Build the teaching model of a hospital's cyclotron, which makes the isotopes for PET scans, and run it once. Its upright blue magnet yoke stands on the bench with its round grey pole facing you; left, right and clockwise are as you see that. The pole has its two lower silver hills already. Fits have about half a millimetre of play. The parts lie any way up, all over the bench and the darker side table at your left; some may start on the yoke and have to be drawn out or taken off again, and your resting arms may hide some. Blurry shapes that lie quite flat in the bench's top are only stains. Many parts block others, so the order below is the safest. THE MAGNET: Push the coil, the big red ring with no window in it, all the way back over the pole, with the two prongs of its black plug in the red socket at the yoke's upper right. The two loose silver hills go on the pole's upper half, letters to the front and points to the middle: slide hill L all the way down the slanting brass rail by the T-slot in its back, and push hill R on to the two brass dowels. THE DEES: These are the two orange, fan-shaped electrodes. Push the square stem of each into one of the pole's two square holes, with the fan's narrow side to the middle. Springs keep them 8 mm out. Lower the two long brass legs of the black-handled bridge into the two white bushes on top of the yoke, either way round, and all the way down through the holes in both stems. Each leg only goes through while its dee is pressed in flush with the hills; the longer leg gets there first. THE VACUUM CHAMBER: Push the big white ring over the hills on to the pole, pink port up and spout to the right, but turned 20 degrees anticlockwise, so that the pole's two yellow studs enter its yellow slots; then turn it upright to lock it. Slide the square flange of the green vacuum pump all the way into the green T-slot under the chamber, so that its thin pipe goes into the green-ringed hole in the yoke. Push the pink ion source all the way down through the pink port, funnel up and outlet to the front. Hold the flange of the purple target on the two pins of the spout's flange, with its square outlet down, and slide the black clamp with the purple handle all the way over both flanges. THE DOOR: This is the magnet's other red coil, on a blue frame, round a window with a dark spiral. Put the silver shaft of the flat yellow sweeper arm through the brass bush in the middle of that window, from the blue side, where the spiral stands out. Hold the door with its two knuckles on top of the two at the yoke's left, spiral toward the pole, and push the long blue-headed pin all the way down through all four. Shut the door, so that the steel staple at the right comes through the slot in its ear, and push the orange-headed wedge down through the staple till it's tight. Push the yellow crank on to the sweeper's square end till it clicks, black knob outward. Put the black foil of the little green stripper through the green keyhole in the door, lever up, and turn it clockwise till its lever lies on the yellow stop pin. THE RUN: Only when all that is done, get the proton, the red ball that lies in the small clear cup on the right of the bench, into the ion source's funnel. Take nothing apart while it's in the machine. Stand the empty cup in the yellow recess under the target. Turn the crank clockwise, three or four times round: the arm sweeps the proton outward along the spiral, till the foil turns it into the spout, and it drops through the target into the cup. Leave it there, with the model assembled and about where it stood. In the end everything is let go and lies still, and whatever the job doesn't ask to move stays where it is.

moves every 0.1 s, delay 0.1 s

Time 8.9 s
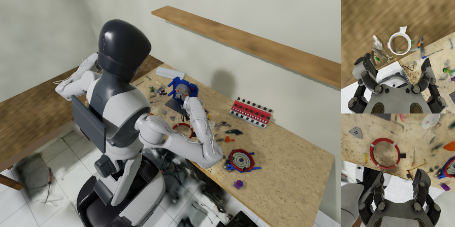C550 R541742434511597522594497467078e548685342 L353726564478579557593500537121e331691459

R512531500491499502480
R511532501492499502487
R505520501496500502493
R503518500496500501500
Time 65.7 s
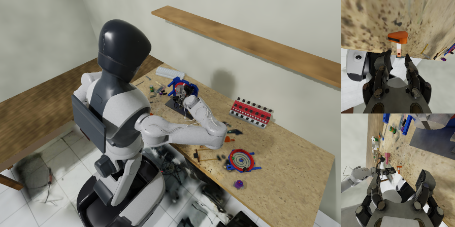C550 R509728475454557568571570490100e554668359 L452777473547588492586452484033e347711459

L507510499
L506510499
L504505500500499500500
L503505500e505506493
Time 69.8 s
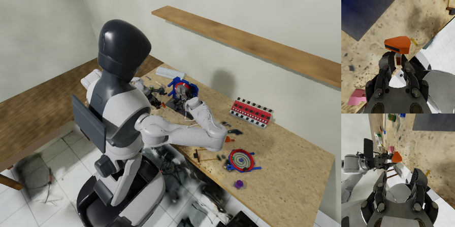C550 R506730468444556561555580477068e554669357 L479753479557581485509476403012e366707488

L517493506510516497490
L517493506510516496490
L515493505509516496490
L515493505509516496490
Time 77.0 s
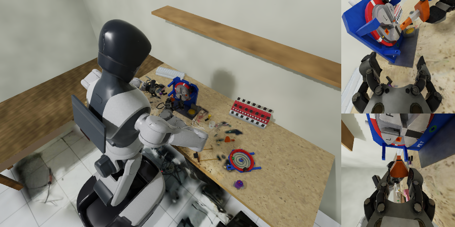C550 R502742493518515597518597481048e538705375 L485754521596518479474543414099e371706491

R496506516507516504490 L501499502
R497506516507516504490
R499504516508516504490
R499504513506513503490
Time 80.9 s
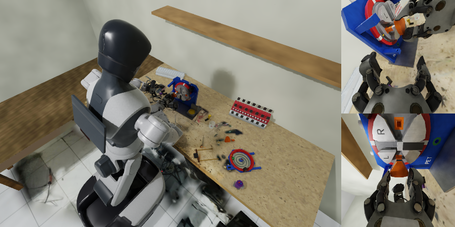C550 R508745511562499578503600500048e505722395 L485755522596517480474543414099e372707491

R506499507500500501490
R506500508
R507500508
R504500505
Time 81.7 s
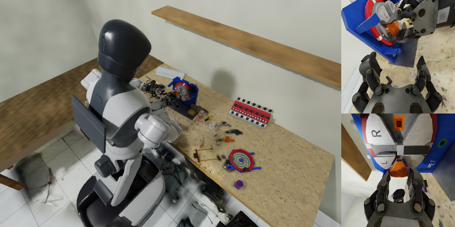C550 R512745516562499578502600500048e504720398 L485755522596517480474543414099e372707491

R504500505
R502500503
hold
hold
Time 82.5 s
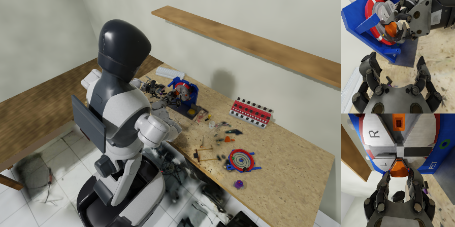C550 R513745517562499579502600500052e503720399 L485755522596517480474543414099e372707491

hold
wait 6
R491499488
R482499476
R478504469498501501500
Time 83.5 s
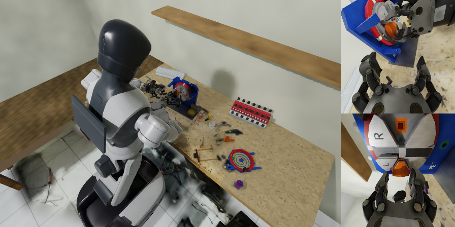C550 R512743514563498578502600500057e504720397 L485755522596517480474543414099e372707491

R481506468496503501500
R497506469493506500500
R511508470490508498500
R521509472488508497500
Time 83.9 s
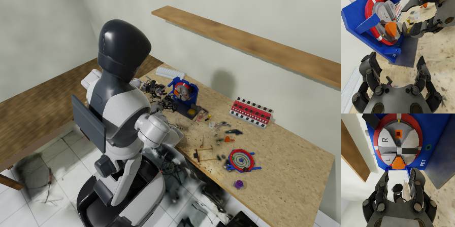C550 R509745502569504573503600492057e506724390 L485755522596517480474543414099e372707491

R523509474487508496500e502507480
R524508474487508495505e499509479
R524511472487508496505
R524510473487507496500
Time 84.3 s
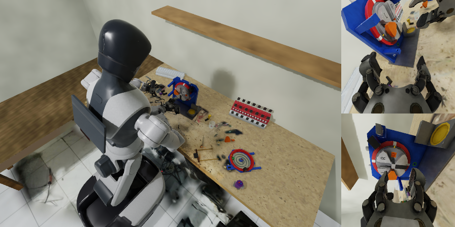C550 R519748492578511562508596473060e507726384 L485755522596517480474543414099e372707491

R523510473487507495500
R523510473487506495500e496507480
R522510473487506496500e493509478
R522513471487507497500
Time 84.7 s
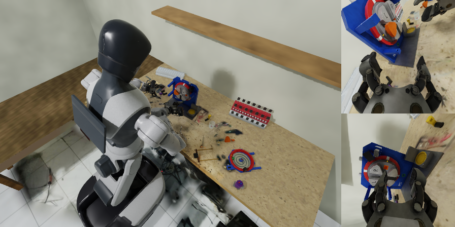C550 R529751482584515551512588454062e509727378 L485755522596517480474543414099e372707491

R522511472488506497500
R522510472488505497500
R523509472488505496500e494505480
R522509472488505496500e491506479
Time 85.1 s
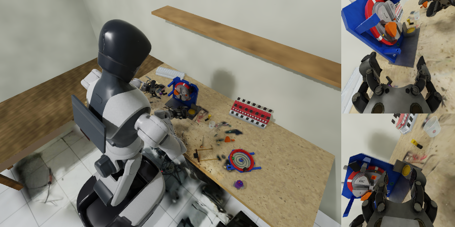C550 R539754472589518541512578438062e510728372 L485755522596517480474543414099e372707491

R521513470488505499500
R522510472489504498505
R524508472489504497505
R523509473489504497500e496502482
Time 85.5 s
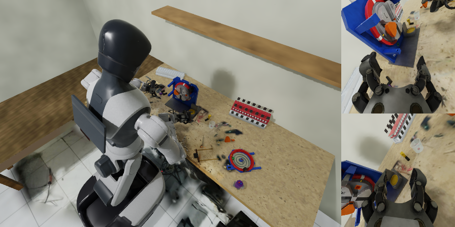C550 R548758461593521531510566425065e509729365 L485755522596517480474543414099e372707491

R523509473489503498500e494503482
R522512472489504500500
R524509473490503498500
R525508474490502498500
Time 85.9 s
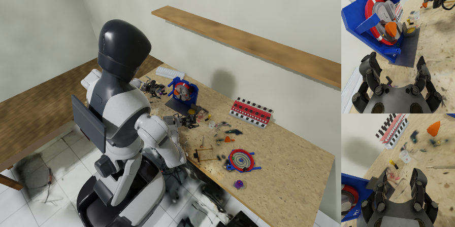C550 R559761451595521523508553416066e509729359 L485755522596517480474543414099e372707491

R525509473489502499500
R525508474490502499500e505496485
R525508475490501499500e506496485
R526509474490501499500
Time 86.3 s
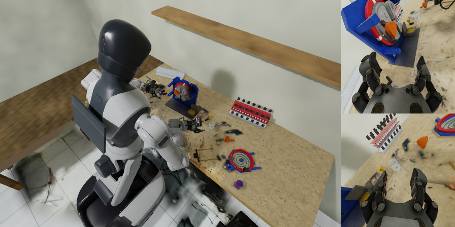C550 R569764441596522517507540409066e513727353 L485755522596517480474543414099e372707491

R527508475490501499500
R528508476490500499500
R529507477490499499500
R529507477489499499500
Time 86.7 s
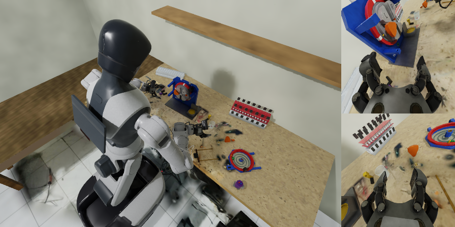C550 R580767432596523514507528404066e518724349 L485755522596517480474543414099e372707491

R529507478489499500500
R517504487493499500500
R516503490494498500500e517486497
R516507490493497501500e520483498
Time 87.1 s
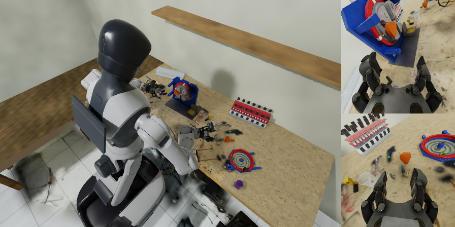C550 R590770426596525512508516402066e524719346 L485755522596517480474543414099e372707491

R520504488493497500500
R512502493495498500500
R510502496495498500500
R509504497495497501500
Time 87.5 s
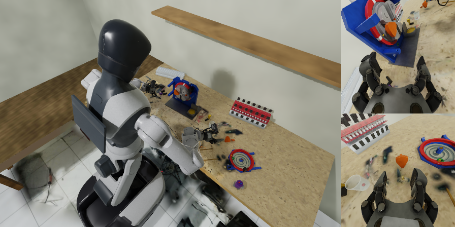C550 R596772423595527513511509401066e530714345 L485755522596517480474543414099e372707491

R510504496495497501500
R508503497496498501500e512488502
R506503497497498501500e511489503
R507501498497497500500
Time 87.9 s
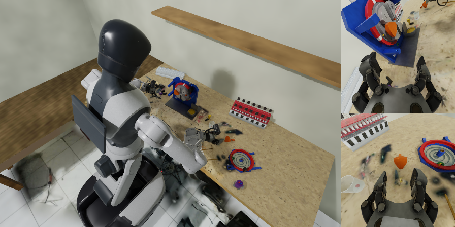C550 R599773422594529514514503401066e534710346 L485755522596517480474543414099e372707491

R507503497496498501500
R506503497496498501500
R504501498
R501502498
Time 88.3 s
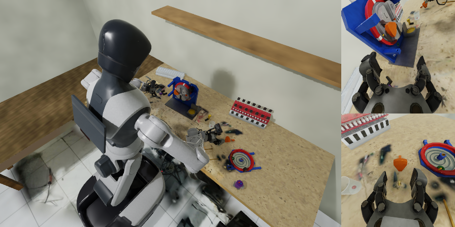C550 R602773421594531516517500401066e536708346 L485755522596517480474543414099e372707491

R499502499
R498502499e503497502
R498502499e503497502
hold
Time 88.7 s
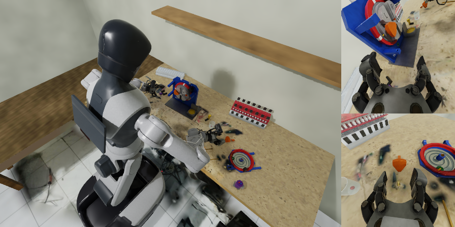C550 R602774421594531516517499401066e537707346 L485755522596517480474543414099e372707491

hold
R499502500
hold
hold
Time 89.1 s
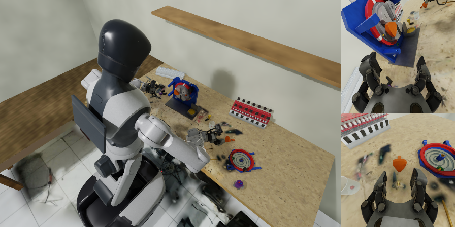C550 R602774421594531516517499401066e537707346 L485755522596517480474543414099e372707491

hold
hold
R508503501
R516505501
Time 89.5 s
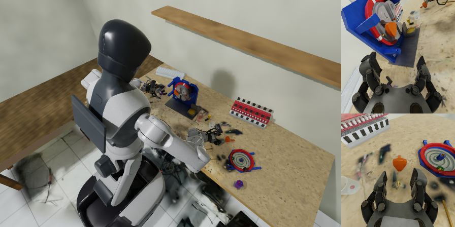C550 R602774421594531516517499402066e537707347 L485755522596517480474543414099e372707491

R512503501
R510503502
R510505503
R512503501
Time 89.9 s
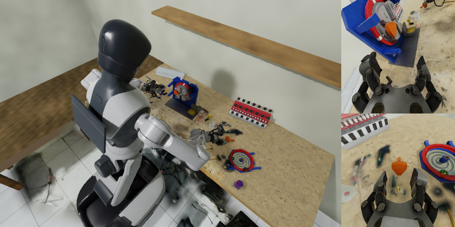C550 R607776421594531516517499401066e538707349 L485755522596517480474543414099e372707491

R507502501e505496508
R505502502e505496508
R506501503
R507502502
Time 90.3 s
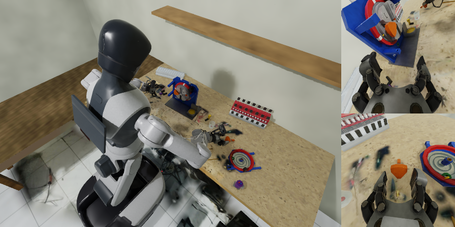C550 R610777422594531516517499401066e539706352 L485755522596517480474543414099e372707491

R507502501
R507502502
R506502502
R502501501500500500460
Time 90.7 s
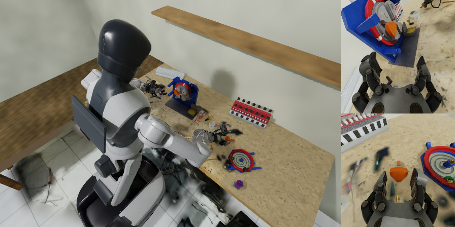C550 R613778422594531516517499401066e539706353 L485755522596517480474543414099e372707491

R500500501500500500460
R500500501500500500460
R500501501500500500460
R500501501500500500460
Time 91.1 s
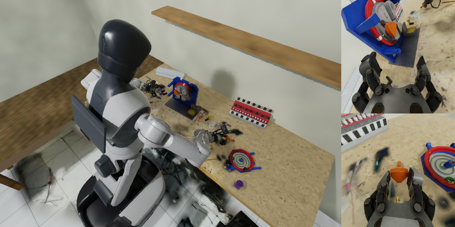C550 R614778422594531516517499401047e539706354 L485755522596517480474543414099e372707491

R499500500500500500460
hold
hold
hold
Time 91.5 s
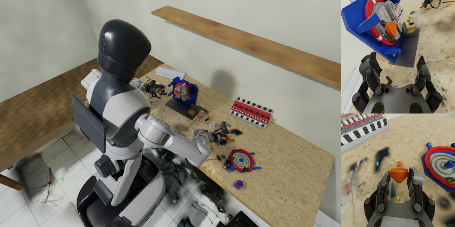C550 R614778423594531516517499401047e540706354 L485755522596517480474543414099e372707491

hold
R500486500
R500472500
R502463501503499500490
R501462501506499501490
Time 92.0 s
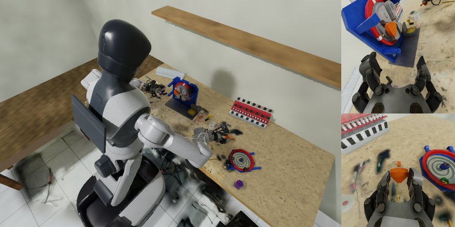C550 R613772423594531516517499402047e541703350 L485755522596517480474543414099e372707491

R493466504509498503490
R485469509513497504490e507479481
R479475512514497505490e505483485
R476479513512497504490
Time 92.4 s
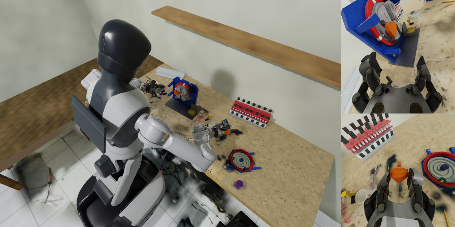C550 R608759425591534524520515403047e543696343 L485755522596517480474543414099e372707491

R473483515512497504490
R471488515512497504490
R471490515511497504490
R470491515511497505490
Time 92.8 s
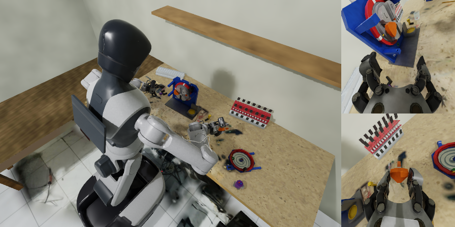C550 R597752431588534533522532408047e543694339 L485755522596517480474543414099e372707491

R470492516511497505490
R470493516511497504490e501500502
R470494517511498504490e501502505
R469494519510497504490
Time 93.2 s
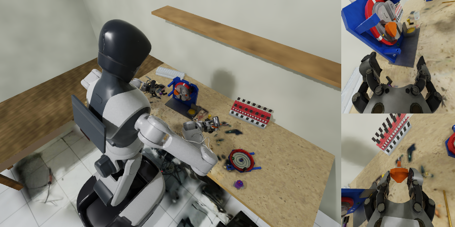C550 R585749436585534542523548415047e543694338 L485755522596517480474543414099e372707491

R469495520510497504490
R468497519510497504490
R468497519510497504490
R468497520510497504490
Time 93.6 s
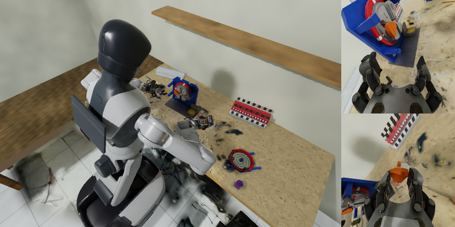C550 R573747443581531549523561424047e542698340 L485755522596517480474543414099e372707491

R468497520511497505490
R468498520511497505490
R468499520510497504490
R468499520510497504490
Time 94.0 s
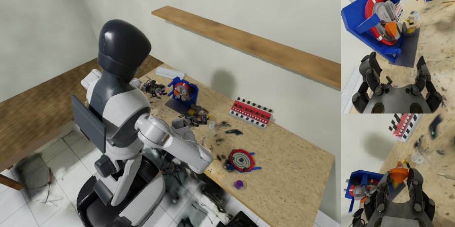C550 R561745451578528557521573435047e540702344 L485755522596517480474543414099e372707491

R469499520510497505490
R469500521510497505490
R470500521510497504490
R470501521510497504490
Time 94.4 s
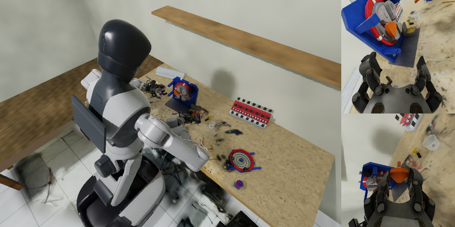C550 R549744458573523564519583448047e536708349 L485755522596517480474543414099e372707491

R471501522510497504490e483520512
R471501523511497505490e481521513
R472502523511498506490
R473502524511498505490
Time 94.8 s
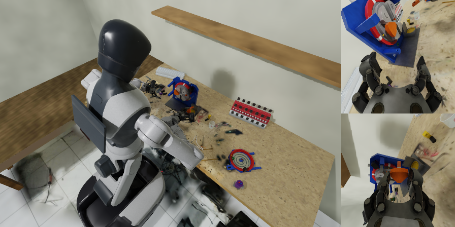C550 R538744467569517570515591462047e531715354 L485755522596517480474543414099e372707491

R474501526512497504490
R475502527512497505490
R485502516506498503490
R489501516506498502490
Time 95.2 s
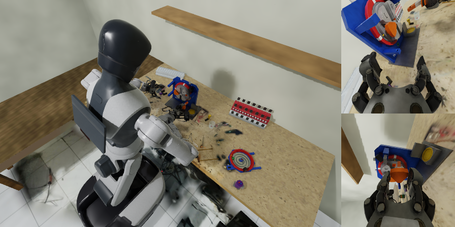C550 R529744476566510574510597478047e525721361 L485755522596517480474543414099e372707491

R490500519509498503490e486509510
R489501519508498503490e485509510
R494501511504499502490
R499500510504499502490
